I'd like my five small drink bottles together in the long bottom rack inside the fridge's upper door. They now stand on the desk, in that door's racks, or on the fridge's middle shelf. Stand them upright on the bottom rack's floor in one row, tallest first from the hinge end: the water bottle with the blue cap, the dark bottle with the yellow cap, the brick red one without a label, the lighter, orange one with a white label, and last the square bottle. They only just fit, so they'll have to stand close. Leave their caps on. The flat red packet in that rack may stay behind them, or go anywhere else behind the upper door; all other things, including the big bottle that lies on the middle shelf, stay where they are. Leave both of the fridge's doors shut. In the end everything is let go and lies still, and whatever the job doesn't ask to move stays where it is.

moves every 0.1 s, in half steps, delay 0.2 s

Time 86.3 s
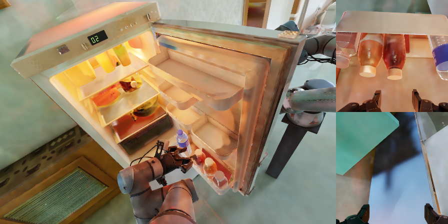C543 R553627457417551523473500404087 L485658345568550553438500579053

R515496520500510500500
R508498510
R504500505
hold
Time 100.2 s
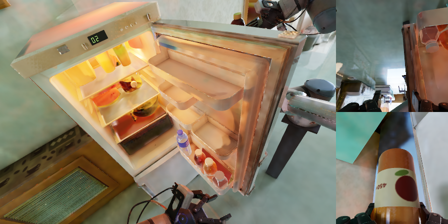C543 R555583430419552528467500405070 L506637285579550536458500591053

R540530209500490500490
R535528286500492500490
R556550252500490500490
R579574226502490501490
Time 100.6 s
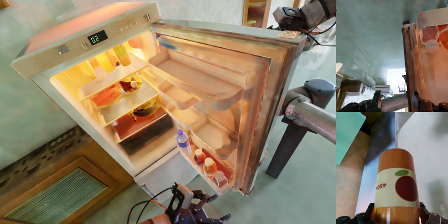C543 R557584400418552525471500404070 L506637285579550536458500591053

R568566277502492501490
R587590264502492501490
R599608267501490503490
R583590319499492502490
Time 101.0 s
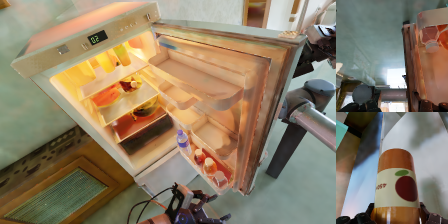C543 R564591370417552522475500403070 L506637285579550536458500591053

R593606322501492503490
R596612335501494503490
R597616348501494503490
R588608371501494503490
